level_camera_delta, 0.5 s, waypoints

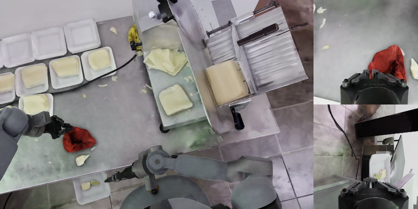R -214 1253 17, -77 59 -23, -57 -80 -17, 6. L -357 1174 232, 42 90 13, 28 1 -96, 9. Camera 1202, 0 96 28, 100 0 0

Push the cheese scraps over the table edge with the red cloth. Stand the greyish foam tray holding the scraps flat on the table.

R500502499500500500497 L500500492500503500491
